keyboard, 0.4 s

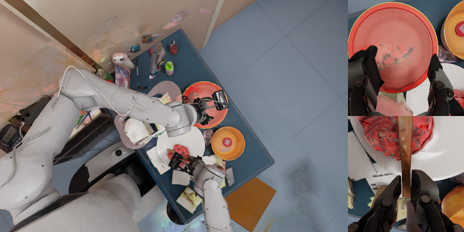R 87 864 -170, -16 98 8, 47 0 88, 12. L 147 736 73, 58 79 20, 33 0 -95, 64. Camera 951, 0 100 6, 100 0 0

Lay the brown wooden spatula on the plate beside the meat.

R> d18 f34 w67 k3 e12 l4 x12
